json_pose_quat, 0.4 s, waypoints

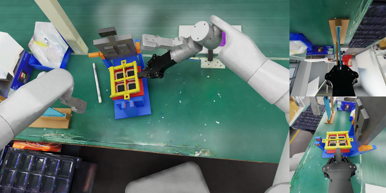R 512 -101 150, 15 75 -64, 98 -20 0, 20. L 525 327 179, 27 66 -70, -93 37 -2, 3. Camera 142 -60 857, 37 0 -93, -31 -94 -12
{"right": {"position": [0.512, -0.101, 0.150], "rotation": [0.269, -0.700, -0.574, -0.328], "gripper": 0.020}, "left": {"position": [0.525, 0.327, 0.179], "rotation": [0.324, -0.522, 0.760, 0.212], "gripper": 0.003}}

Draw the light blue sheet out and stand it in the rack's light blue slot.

{"right": {"gripper": 0.007}, "left": {"position": [0.524, 0.327, 0.172], "rotation": [0.323, -0.520, 0.761, 0.213], "gripper": 0.000}}
